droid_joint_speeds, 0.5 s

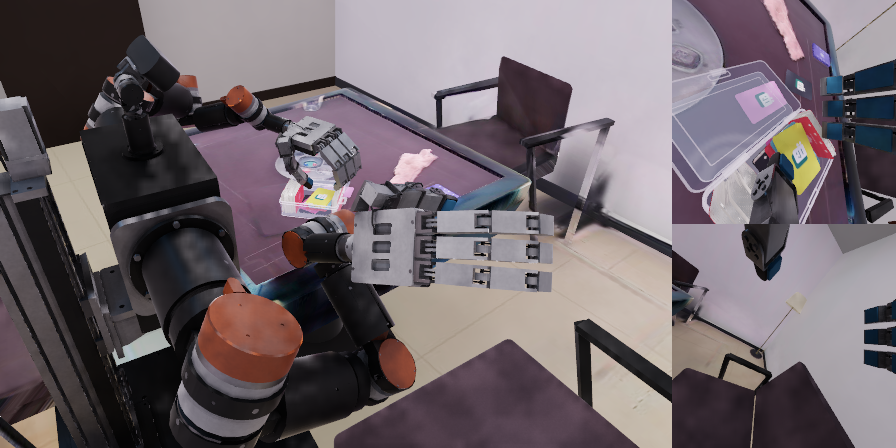R joints 154 -98 31 106 -101 -115 -113, 369 -449 351, 93 1 -36, 0 100 2, 140, tips -102 -34 150, -163 -199 128, -134 -217 126, -105 -236 123. L joints -145 -47 -39 108 57 24 64, 454 188 72, 26 -10 -96, 71 -66 26, 59, tips -101 59 139, -110 132 141, -83 149 140, -52 157 134. Camera -92 -880 768, 40 72 -57, 88 -48 0

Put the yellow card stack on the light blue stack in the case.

[0.00, 0.00, 0.00, 0.00, 0.00, 0.00, 0.00, 0.01, 0.000, 0.000, 0.000, 0.000, 0.000, 0.000, 0.000, 0.000, 0.000, 0.000, 0.000, 0.000, -0.17, 0.02, 0.08, 0.02, 0.04, -0.04, -0.17, 0.58, 0.000, 0.000, 0.000, 0.000, 0.000, 0.000, 0.000, 0.000, 0.000, 0.000, 0.000, 0.000]
